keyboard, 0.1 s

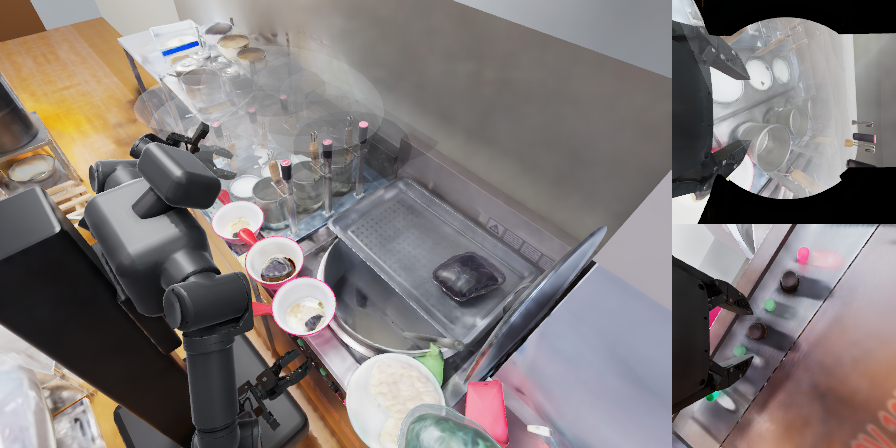R -99 1165 463, 76 0 65, -53 58 62, 79. L -367 934 1092, 79 57 23, 27 1 -96, 108. Camera 1078, 0 76 66, 100 0 0

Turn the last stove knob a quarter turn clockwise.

R> a3 w4 k3 l3
